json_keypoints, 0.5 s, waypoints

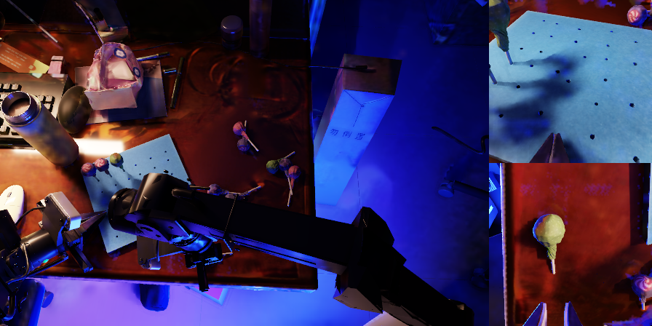R 325 -33 76, -4 -19 -98, 93 -37 3, 14. L 497 123 17, 17 -91 -38, -98 -19 0, 0. Camera 158 -3 766, 36 -21 -91, -51 -86 0
{"right": {"points": [330.5, -10.5, 193.7, 309.7, -26.8, 75.5, 341.3, -39.4, 76.5]}, "left": {"points": [476.7, 232.1, 61.8, 487.7, 120.9, 16.8, 507.3, 124.7, 16.7]}}

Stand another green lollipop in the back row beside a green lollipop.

{"right": {"points": [330.7, -8.2, 142.6, 301.0, -26.8, 26.5, 333.4, -39.9, 25.6]}, "left": {"points": [475.1, 232.3, 58.8, 485.5, 121.8, 12.2, 505.1, 125.6, 11.7]}}
